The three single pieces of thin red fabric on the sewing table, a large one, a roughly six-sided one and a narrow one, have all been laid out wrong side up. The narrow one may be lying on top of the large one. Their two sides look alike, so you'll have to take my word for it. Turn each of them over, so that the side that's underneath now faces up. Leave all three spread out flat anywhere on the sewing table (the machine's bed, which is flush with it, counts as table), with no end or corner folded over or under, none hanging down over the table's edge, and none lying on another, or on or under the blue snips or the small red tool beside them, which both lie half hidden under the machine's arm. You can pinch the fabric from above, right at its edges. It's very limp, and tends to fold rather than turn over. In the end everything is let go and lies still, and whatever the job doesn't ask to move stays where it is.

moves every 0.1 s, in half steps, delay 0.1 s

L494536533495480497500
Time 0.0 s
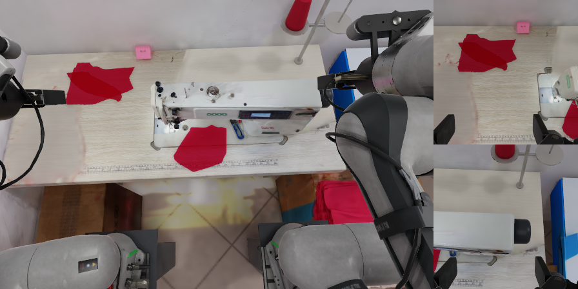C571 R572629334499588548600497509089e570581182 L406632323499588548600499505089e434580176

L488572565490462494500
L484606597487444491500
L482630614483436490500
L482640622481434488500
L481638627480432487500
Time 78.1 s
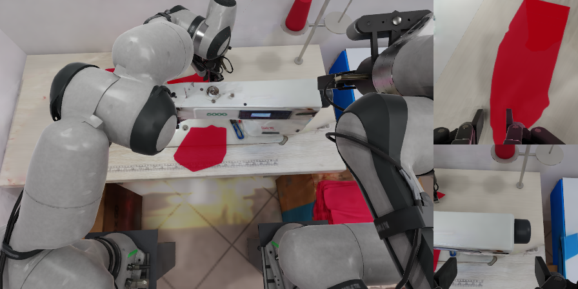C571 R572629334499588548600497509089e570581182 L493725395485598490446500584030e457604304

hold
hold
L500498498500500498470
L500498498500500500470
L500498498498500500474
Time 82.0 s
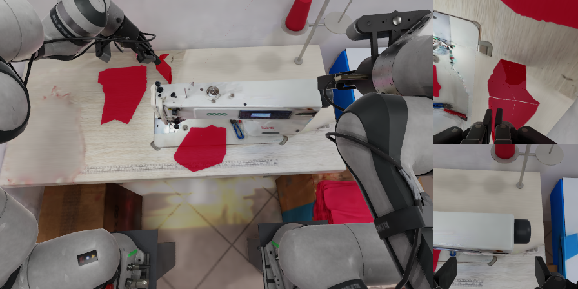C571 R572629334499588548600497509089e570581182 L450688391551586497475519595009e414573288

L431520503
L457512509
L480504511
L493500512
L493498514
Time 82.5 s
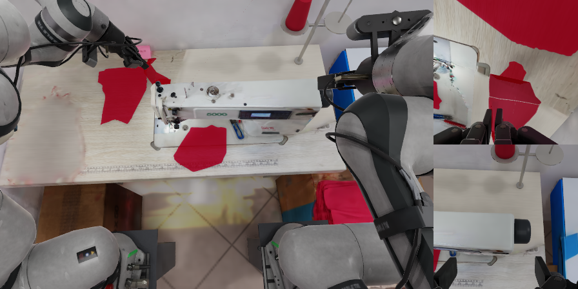C571 R572629334499588548600497509089e570581182 L441692389551586497475519595009e411573288

L493498514
L493498514
L493500512
L493500512
L497500511
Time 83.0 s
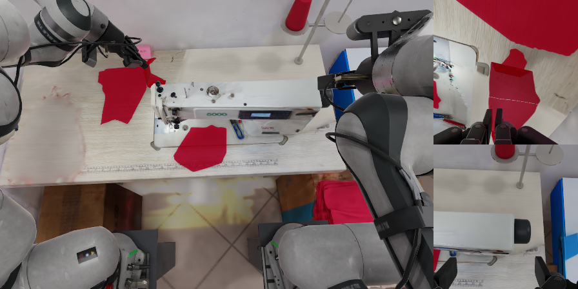C571 R572629334499588548600497509089e570581182 L441692390551586497474518595009e411573288

L498500509
L500502506
hold
hold
hold
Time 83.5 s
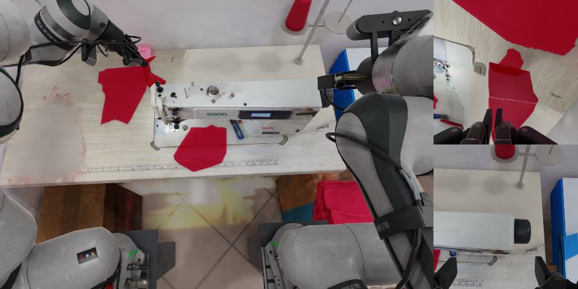C571 R572629334499588548600497509089e570581182 L440691391551586499474517595009e412574288

hold
L538492503
L574484506
L607476508
L624470507498496500492
L626484507498496509491
L619500505498494515492
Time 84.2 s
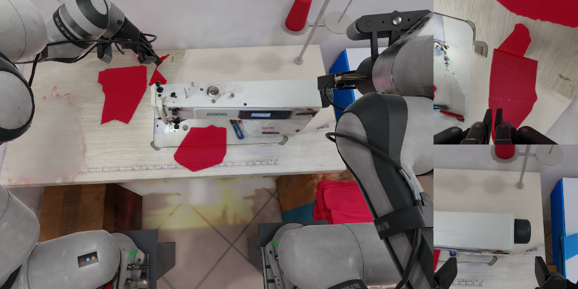C571 R572629334499588548600497509089e570581182 L455690393551586499475517595009e416574289

L613518504497496521492
L606534504496498526492
L597550506495498530491
L592560512496498532492
L583574516497498538492
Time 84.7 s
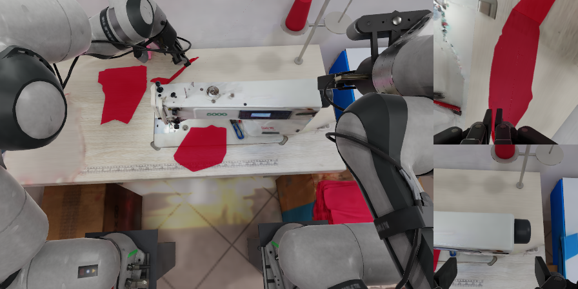C571 R572629334499588548600497509089e570581182 L477692393543590498472515595009e425575291

L575584518496498542492
L571592521497496546492
L568598522497496546492
L561596521497496546492
L553592521497496544492
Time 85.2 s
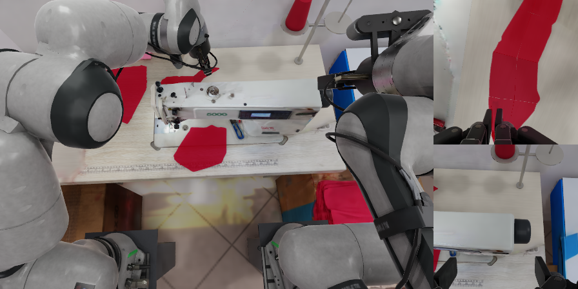C571 R572629334499588548600497509089e570581182 L496708393518598497469509595009e442586298

L536578520496496542492
L522568521496496540492
L503542520497496530492
L489524521499496521492
L480508518500496515491
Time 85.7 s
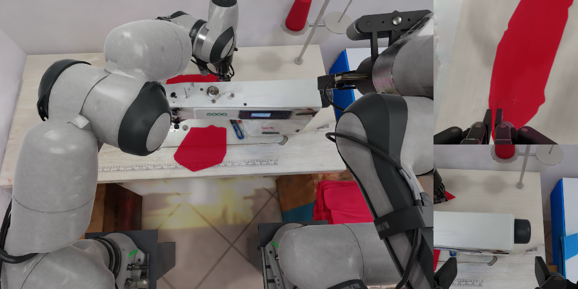C571 R572629334499588548600497509089e570581182 L506721394499600495468504595009e456599302

L472500511499496513492
L473498507499496511492
L476498502498496509492
L484500500498496507492
L489502499
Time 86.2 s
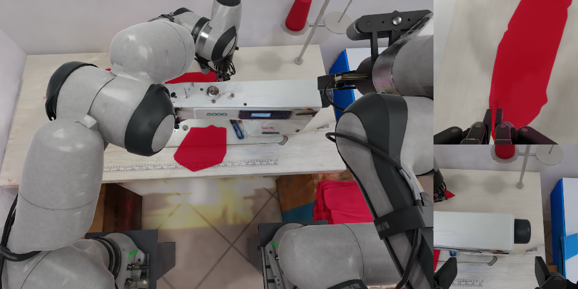C571 R572629334499588548600497509089e570581182 L504722396495600496468503595009e457602303

L496502499
hold
hold
L503500497
L503498497
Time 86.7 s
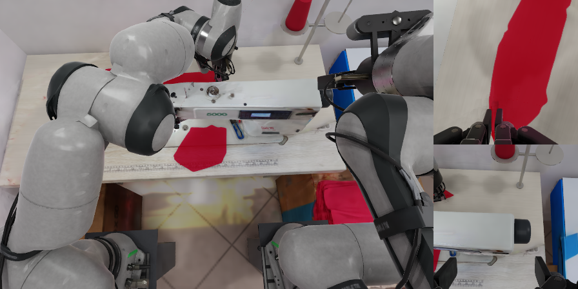C571 R572629334499588548600497509089e570581182 L502722396493600495466502594009e457603303

hold
hold
hold
hold
L498498499500502500522
